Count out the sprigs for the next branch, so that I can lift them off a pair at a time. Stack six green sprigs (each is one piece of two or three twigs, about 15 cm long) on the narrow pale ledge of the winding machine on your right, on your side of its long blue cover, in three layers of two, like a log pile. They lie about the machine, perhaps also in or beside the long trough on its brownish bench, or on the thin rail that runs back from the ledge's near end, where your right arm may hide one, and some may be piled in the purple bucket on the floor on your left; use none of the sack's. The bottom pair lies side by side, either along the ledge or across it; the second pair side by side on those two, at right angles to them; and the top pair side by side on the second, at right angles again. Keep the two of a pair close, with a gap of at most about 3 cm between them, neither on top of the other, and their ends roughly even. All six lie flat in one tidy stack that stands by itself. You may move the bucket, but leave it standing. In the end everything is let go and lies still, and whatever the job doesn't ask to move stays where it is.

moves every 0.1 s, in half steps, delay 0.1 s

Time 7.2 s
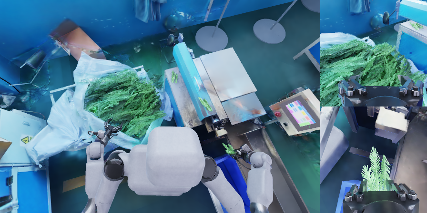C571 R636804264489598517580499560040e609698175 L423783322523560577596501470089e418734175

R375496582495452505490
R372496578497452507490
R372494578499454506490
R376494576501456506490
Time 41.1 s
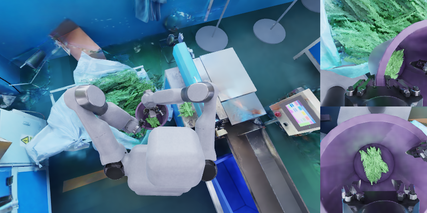C571 R487795335500600501404500474073e553659322 L471793313517596520558474577019e426636306

R500596498498496498500e513608530
R494558503
R496530499
R499510504e517528503
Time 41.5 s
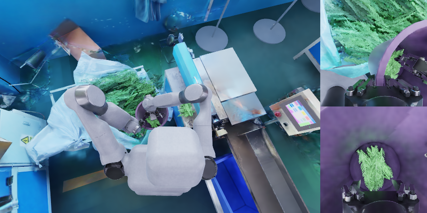C571 R486812335501600500404501471073e554677328 L471793313517596520558474577019e426636306

R502504502e519524503
hold
hold
hold
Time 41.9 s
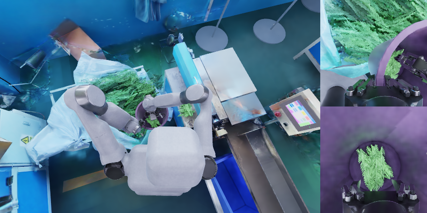C571 R486813336501600500404501471073e556680328 L471793313517596520558474577019e426636306

hold
R506508499500496500495
R510516500500492500495
R519534495498488500500e535550503
R523544494498488500500e545568503
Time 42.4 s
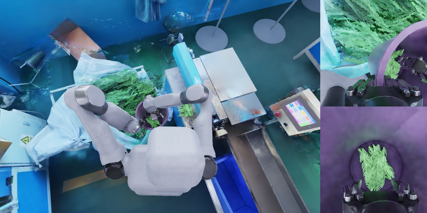C571 R488815336501600501406501466069e557682328 L471793313517596520558474577019e426636306

R516548485
R504542487500498502500
R503536491e516548498
R504530489e518550497
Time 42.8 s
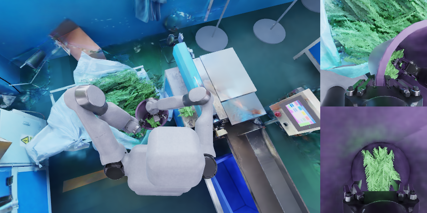C571 R491824335500600501407500462069e562692329 L471793313517596520558474577019e426636306

R501518492
R499508496
R500504500500500500460
R500502500500500500460e504512499
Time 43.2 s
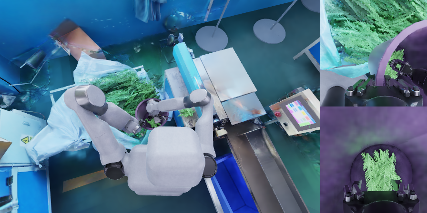C571 R491827333500600500407500463064e564698328 L471793313517596520558474577019e426636306

R500500500500500500460e506510499
R500500498498500500460
R498500498500500500460
R498500500500500500460
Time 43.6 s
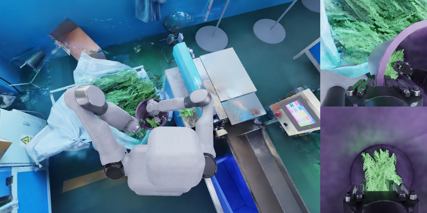C571 R491827333500600500407500463042e565699328 L471793313517596520558474577019e426636306

R500490500
R500480500
R496456501
R494438499
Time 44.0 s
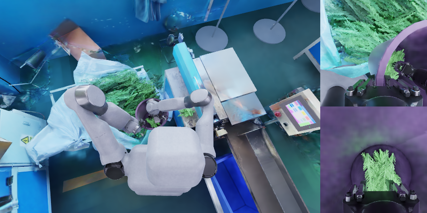C571 R491825333500600500407500463042e565698328 L471793313517596520558474577019e426636306

R494444501e520486497
R496460501e522500497
R497484496
R495496495
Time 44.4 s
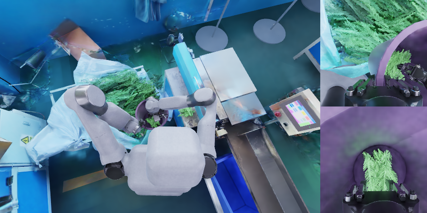C571 R490815333500600500407500463042e568694328 L471793313517596520558474577019e426636306

hold
hold
R500482498
R500466498
R499424504
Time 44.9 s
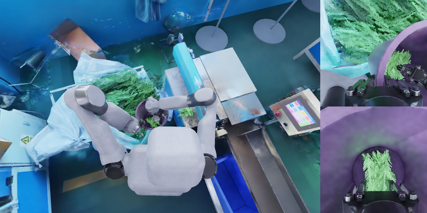C571 R490813332500600500407500463042e569693328 L471793313517596520558474577019e426636306

R499392504
R495368507e528432488
R497360505e526426484
R522366511
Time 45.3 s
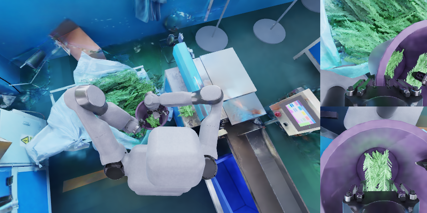C571 R491791332501600499407500463042e574681326 L471793313517596520558474577019e426636306

R548376521
R590416531502504502490
R615446537e600450440
R634484540500506500490e600472438
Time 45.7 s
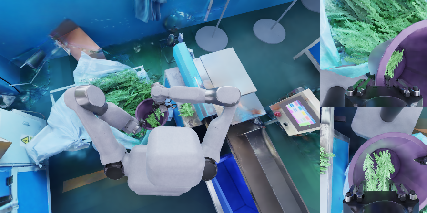C571 R504770337499600500407499463042e588669318 L471793313517596520558474577019e426636306

R632506542500508500490
R620552532498508500490
R603584525500508500490
R591608512498506498490e541550479
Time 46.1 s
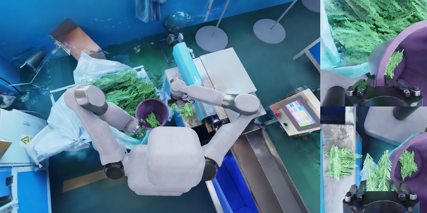C571 R529775346499600501405500468042e606670307 L471793313517596520558474577019e426636306

R585614511498506498490e530542485
R587612511
R589612511
R560600507e504530501
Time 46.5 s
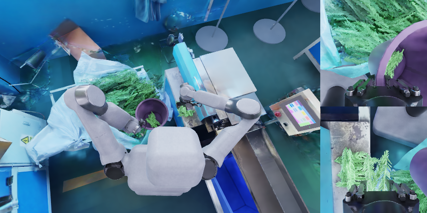C571 R547797349500600501405500470042e613680304 L471793313517596520558474577019e426636306

R535590501e483510519
R517560503
R510542500
R502524502e478488517
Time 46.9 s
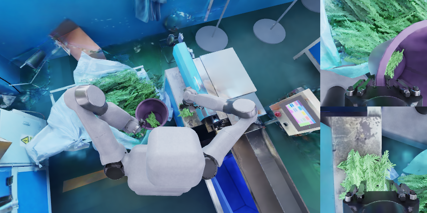C571 R553813350500600500404500470042e612685306 L471793313517596520558474577019e426636306

R500514500e474476518
R505502503502500498520
R505502503500500498520
R502500502500500500517e489484508
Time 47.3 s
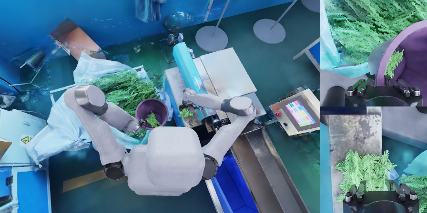C571 R553816349500600500404500470049e609683308 L471793313517596520558474577019e426636306

R502500502500500500506e491486505
hold
hold
hold
